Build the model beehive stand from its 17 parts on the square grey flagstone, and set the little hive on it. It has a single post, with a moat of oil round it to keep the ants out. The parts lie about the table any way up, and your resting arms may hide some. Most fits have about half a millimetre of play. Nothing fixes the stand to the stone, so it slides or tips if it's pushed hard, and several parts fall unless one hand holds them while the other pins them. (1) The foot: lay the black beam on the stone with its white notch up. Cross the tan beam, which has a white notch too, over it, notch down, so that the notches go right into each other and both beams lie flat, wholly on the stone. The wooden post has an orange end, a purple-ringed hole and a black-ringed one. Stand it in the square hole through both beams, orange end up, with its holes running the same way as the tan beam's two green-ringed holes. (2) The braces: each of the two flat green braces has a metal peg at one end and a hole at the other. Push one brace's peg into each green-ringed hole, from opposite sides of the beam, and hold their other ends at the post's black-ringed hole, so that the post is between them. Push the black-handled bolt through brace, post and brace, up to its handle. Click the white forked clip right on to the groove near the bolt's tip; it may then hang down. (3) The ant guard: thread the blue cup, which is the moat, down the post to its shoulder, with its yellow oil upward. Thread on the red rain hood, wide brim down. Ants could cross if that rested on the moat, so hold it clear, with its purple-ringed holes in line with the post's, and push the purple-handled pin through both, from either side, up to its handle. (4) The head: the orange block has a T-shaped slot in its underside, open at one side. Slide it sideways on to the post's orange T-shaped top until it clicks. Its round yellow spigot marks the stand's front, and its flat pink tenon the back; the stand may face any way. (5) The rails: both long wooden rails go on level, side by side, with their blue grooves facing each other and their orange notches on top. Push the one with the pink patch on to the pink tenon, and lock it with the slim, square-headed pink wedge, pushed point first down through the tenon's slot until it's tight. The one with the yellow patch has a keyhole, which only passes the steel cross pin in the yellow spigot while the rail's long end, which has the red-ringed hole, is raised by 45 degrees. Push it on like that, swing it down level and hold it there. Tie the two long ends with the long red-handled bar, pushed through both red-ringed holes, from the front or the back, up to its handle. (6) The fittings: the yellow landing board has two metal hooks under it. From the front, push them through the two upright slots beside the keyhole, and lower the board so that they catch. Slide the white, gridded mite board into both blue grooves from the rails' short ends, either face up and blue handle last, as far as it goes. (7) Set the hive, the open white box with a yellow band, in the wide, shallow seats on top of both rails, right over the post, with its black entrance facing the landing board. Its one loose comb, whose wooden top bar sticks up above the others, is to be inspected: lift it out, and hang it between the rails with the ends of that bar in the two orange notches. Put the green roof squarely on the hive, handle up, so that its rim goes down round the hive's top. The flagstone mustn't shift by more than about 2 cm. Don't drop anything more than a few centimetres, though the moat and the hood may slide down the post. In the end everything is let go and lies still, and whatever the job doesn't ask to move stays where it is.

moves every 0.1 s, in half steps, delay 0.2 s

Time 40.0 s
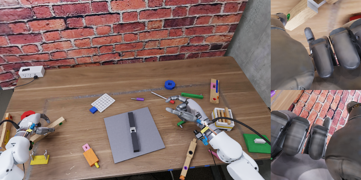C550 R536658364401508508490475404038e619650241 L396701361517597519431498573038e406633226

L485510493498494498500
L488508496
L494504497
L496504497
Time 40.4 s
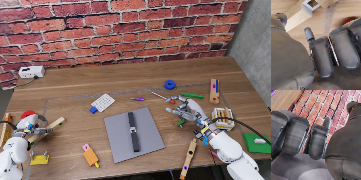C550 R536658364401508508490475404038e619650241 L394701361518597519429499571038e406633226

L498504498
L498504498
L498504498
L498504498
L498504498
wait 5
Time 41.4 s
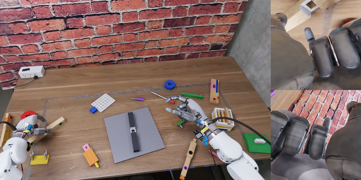C550 R536658364401508508490475404038e619650241 L393702360518597519429500570038e406634226

L493516505
L488528510
L490532511498502500500
L496520510
L499514508
L503516507
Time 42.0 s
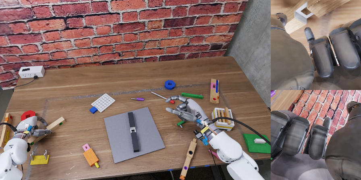C550 R536658364401508508490475404038e619650241 L391707361518597518429500570038e407635229

L505518507
L505514505
L505512505500502500495
L505512505500502500495
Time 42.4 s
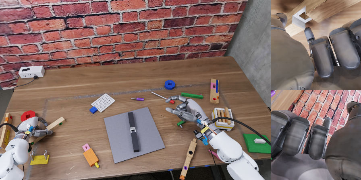C550 R536658364401508508490475404038e619650241 L391710362518597518429500570038e408637231

L505514505
L506508503500500500466
L504502503500500500466
L502500500500502500478
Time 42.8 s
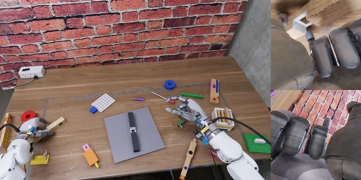C550 R536658364401508508490475404038e619650241 L391712363518597518429501570030e408638232

L504500501500502500478
L504500501500500500478
hold
hold
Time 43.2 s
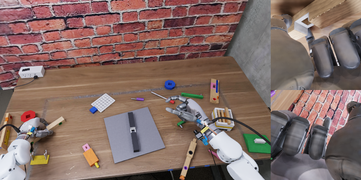C550 R536658364401508508490475404038e619650241 L391712363518597518429501570024e409638232

hold
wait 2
R474502488500496512500 L514472500501502496490
R449502478500494522500 L526444500504504490490
R438508472498492524500 L524428504506504491490
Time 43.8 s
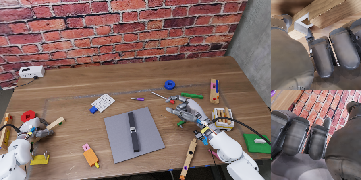C550 R535657364401506508491476403038e618651240 L392712363519597517429502570024e408637231

R440508472496492524500 L532436503508504487490
R439508474498494526500 L551450498509504481490
R438508472498494526500 L561458496507506479490
R436510471498492524500 L563458498508506477490
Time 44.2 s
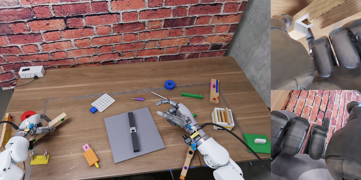C550 R524657359401489504499474403038e610656240 L399702363529594520431506572024e407635227

R438508472498492524500 L561454500510506477490
R437508474498492526500 L561454498510506477490
R460506483497496516500 L563454498510506477490
R485506493 L563454498510506475490
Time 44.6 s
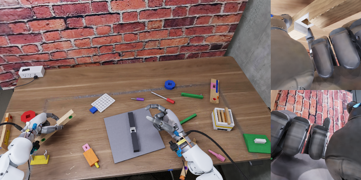C550 R512658354404472499508474404038e599661241 L412695361544587523435514575024e408636223

L563454498510506475490
L561456498510506477490
L563454498510506477490
L565454498510506477490
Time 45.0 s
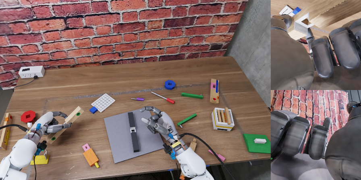C550 R509659352405467498511474404038e595662241 L425688360559576525441520578025e411639220

L565454498510506477490
L565454498510506475490
L563454498510506475490
L563454498510506477490
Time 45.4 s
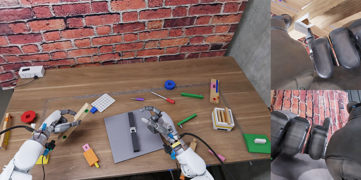C550 R509659352405467498511474404038e595662241 L438680360572564526448525581025e414642218

L565454498510506477490
L569456497510506475490
L570456495510506475490
L568456495510506475490e516514499
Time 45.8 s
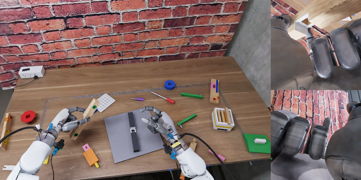C550 R509659352405467498511474404038e595662241 L450673359582550527455529584025e418646216

L565454496510506475490e516514501
L567458497508506477490
L569456497510506475490
L567452499510506475490
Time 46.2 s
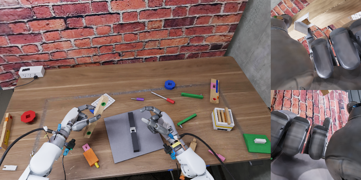C550 R509659352405467498511474404038e595662241 L463666358590534526463531587025e423649216

L567452499510506475490
L567452497510506475490
L567452497510506475490
L567452497510506475490
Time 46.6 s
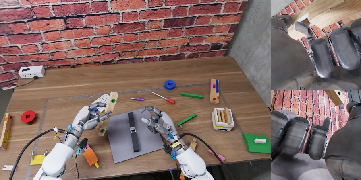C550 R509659352405467498511474404038e595662241 L476658357596517524472532590025e429654216

L567450497512506476490
L563454496510506477490
L541470498507504485490
L530476501506502487490
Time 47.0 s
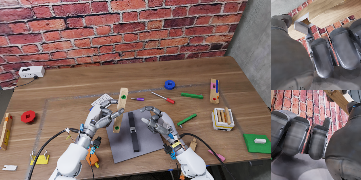C550 R509659352405467498511474404038e595662241 L489650356598500520481531593025e436658218

L528476501506502487490
L531476499504502486490
L524480500504502490490
L520482501505502493490
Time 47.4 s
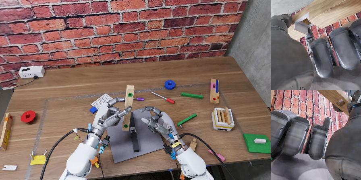C550 R509659352405467498511474404038e595662241 L496647356598490518485530594025e441660219

L514482500505502493490
L514484500503500494490
L514486500503500494490
L514484498503502494490
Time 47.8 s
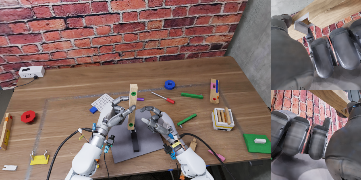C550 R509659352405467498511474404038e595662241 L499644356597485517488529595025e444661220

L512484498505502495490
L506488499
L502492500
L500494500
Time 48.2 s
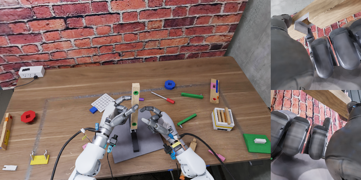C550 R509659352405467498511474404038e595662241 L502643355597482517489528595025e445661220

L500494500
L500496500
hold
hold
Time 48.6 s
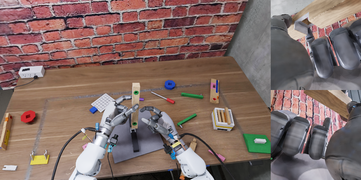C550 R509659352405467498511474404038e595662241 L502642355597481516489528595025e446662221

R486498500
R474496500500498498500
R468494499
R480490501
R484488499
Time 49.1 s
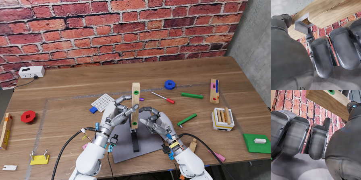C550 R506659352405469498511474404038e594662241 L502642355597481516489527596025e446662221

R484490501
R480488499
R484490499
R486490500
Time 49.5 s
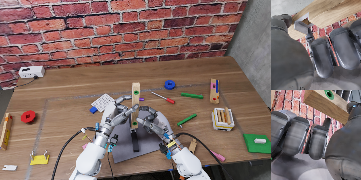C550 R503658352405469498511474404038e593663241 L502642355597481516489527596025e446662221

R484490501
R484490499
R490492500502500500461
R494494501502500500461
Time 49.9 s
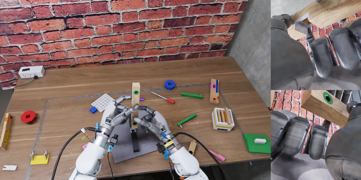C550 R501658352405469498511474404038e592663242 L502642355597481516489527596025e446662221

R496494501500500500478
R496494501500500500478
R498494500500500500478
R498496500
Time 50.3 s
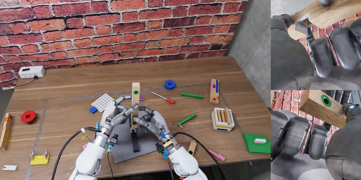C550 R500657352405469498511474404025e592663242 L502642355597481516489527596024e446662221

R498496500
R498496500
R498496500
R498496500
R498496500
R498496500
hold
L502500500498500500518
L502500500498500500518
L500502500500500500516
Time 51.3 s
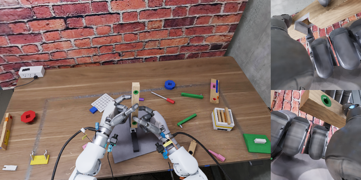C550 R500657352405469498511474404025e592663242 L502642356597481516489527596024e446662221

R500496500 L498504502
R500496500 L495504503
L497504504
L495504503
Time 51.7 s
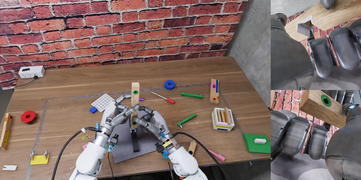C550 R500657352405469498511473404025e592663242 L502641355597481516490527596037e446662221

L480506501
L468510499
L462512500
L474512500
L478508500
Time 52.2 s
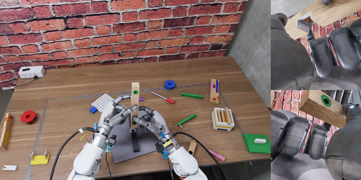C550 R500657352405469498511474404025e592663242 L500642354597481515490527596037e445661220

L478508500
L475508502
L477510502
L478510500
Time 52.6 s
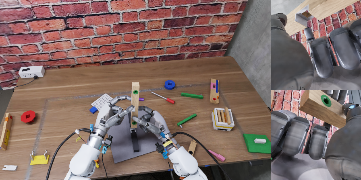C550 R500657352405469498511474404025e592663242 L497642354597481515490527596037e443661219

L478508500
L482508501
L485506504
L489506504
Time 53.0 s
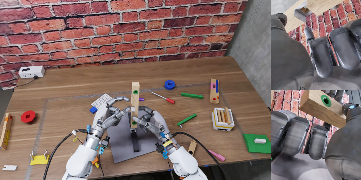C550 R500657352405469498511474404025e592663242 L494643353597481515490527596037e442660219

L491504503
L493504503
L493504503
L493504503
L493504503
L493504503
L493502503
L495502503
hold
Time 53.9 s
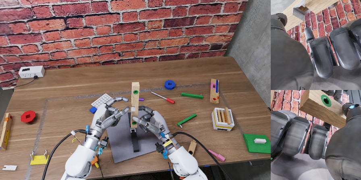C550 R500657352405469498511474404025e592663242 L493644353597481516490527596037e442660219

hold
hold
hold
R529494507503498492490 L498498502500500500521
R557486513505496485490 L498498500500500500521
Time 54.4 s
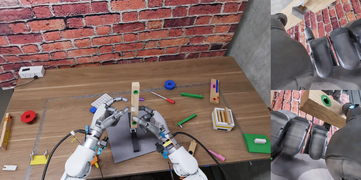C550 R500657352405469498511474404025e593663242 L493644354597481516489527596037e442660219

R574484518505498481490 L500500500500500500511
R572492520508498473490
R569502521510496465490
R567508527510496461490
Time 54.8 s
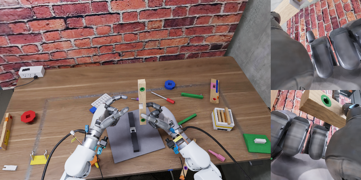C550 R510655354402479494511476404025e602660243 L492644354597481516489527596057e442660219

R561508526510496463490
R551516524510496463490
R544518527510496463490
R534520526510494463490
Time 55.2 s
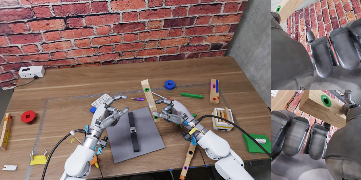C550 R521657358401504490509480403025e615653247 L492644354597481516489527596057e442660219

R530522525510494463490
R522524524512496463490
R519528523512496463490
R511530520510496465490 L496506499494508511500
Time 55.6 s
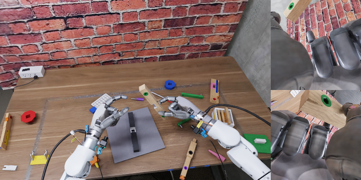C550 R527662362406531487508484402025e623647253 L492644354597481516489527596057e441660219

R505532517510496463490 L490514498486514524500
R498534512510494463490 L482516499487518532500
R492534511510494465490 L482516499489518533500
R486538510510494465490 L484526501487518530500
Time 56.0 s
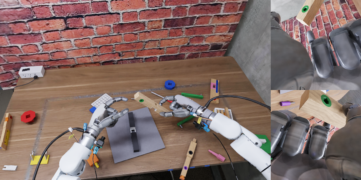C550 R529669366417555487508489401025e627643259 L492647353599492511493533594057e435658220

R481540505510494465490 L484528499487518530500
R475540502510494465490 L484534499487518530500
R470542499510494465490 L484538501487518530500
R462544496510494465490 L484546501487518532500
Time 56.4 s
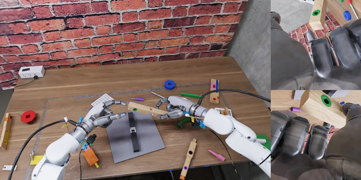C550 R527678367435575489510494401025e627640265 L489654353599513497497542591057e423651225

R457544493510494465490 L486552502487518532500
R447544487507494467490 L488554502487516530500
R440542482507494471490 L488554502485516528500
R454528484505496483490 L492538501491512519500
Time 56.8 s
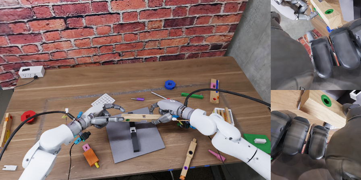C550 R520688366457590492513497401025e624641272 L486664353593533483498550587057e415645233

R464522486504498486490 L491538503491512519500
R473524494504500486490 L492548499491512521500
R471520491504498490490 L489544502491510519500
R486516498 L492536501494508513500
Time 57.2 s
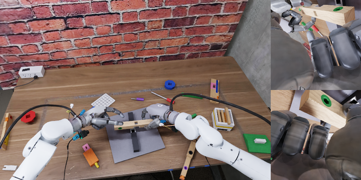C550 R512694363471595494515499401025e618645277 L485674352585545472498556583057e412641240

R501514504 L494530501494508511500
R505512507 L496526499494506509500
R503508507 L496520501497504508500
R503508505 L496518501497504508500
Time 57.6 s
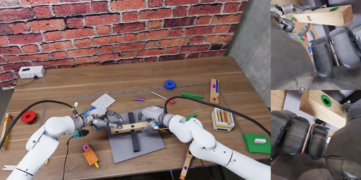C550 R509697362474596495517499401025e615646279 L484681352579551465497560580057e412640245

R503506505 L496516499497504506500
R503506505 L496514499497504506500
R503508505 L496516499497504506500
R505508505 L498514500497502506500
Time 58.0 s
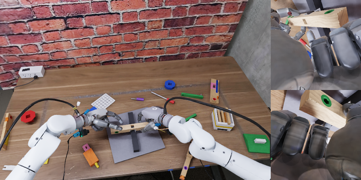C550 R509698362473596495517499401025e615646279 L483684352575554462497561579057e412639248

R505506505 L498508500
R505504505
R503502505
R503502505
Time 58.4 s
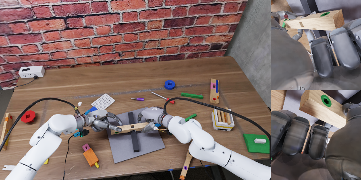C550 R509699362474596495517499401025e615647279 L483687352573555460496562578057e412639249

R504502503
R505502505
R505500505
R505500505
R505500505
R505500505
R505502505
R505500505
R504502503
R504502503
R504502503
R504500503
R504500503
hold
R504502503
R506504503498500498490
R506508503
R504512503
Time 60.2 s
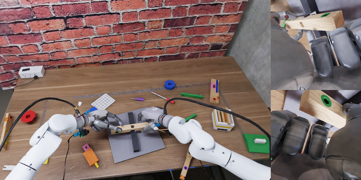C550 R509700363474596495516499401025e615647278 L483687352573555460496562578057e412639249

R500512502
R500510500
R498508500
R498508500
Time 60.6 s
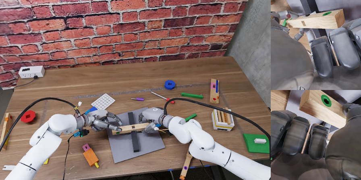C550 R510702363475597495516499401025e615647279 L483687352573555460496562578057e412639249

R498512498
R498514498
R498514498
R498512498
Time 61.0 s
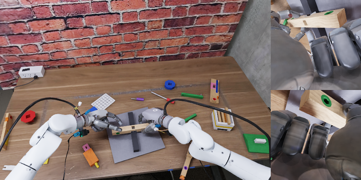C550 R510703363474597495516499401025e614647278 L483687352573555460496562578057e412639249

R498510498
R498510498
R498510498
R498514498
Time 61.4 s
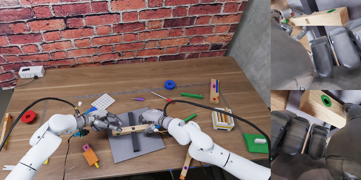C550 R510705363474597495516499401025e614647278 L483687352573555460496562578057e412639249

R500518498
R503520496
R502514498
R500512498
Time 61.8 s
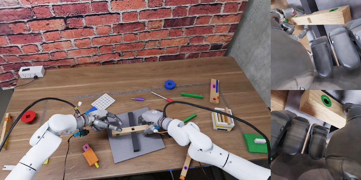C550 R510707363474596495516499401025e614648278 L483687352573555460496562578057e412639249

R500508498
R498506498
R498506498
R500504498
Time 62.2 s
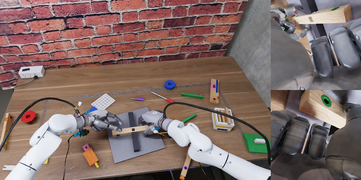C550 R510708363474596495516499401025e613648278 L483687352573555460496562578057e412639249

R500504498
R500504498
R500504498
R501504496
R501504496
R500504498
R500504498
R500504498
R500504498
R500504498
R500504498
R500504498
R500500500
hold
hold
hold
R500500500500500500518
R500500500500500500518
R500500500500500500515
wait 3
